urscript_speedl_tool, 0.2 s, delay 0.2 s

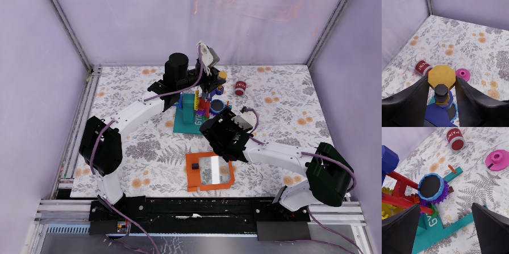R 133 780 503, 34 26 90, 77 48 -43, 70. L 99 652 599, 90 11 43, 42 8 -90, 32. Camera 965, -1 86 51, 100 1 0

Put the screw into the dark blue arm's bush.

speedl(in_tool([0.000, 0.000, 0.000, 0.00, 0.00, 0.00]), a=5) # right
rq_move(42) # right
speedl(in_tool([-0.010, 0.001, 0.001, 0.00, 0.00, 0.00]), a=5) # left
rq_move(255) # left
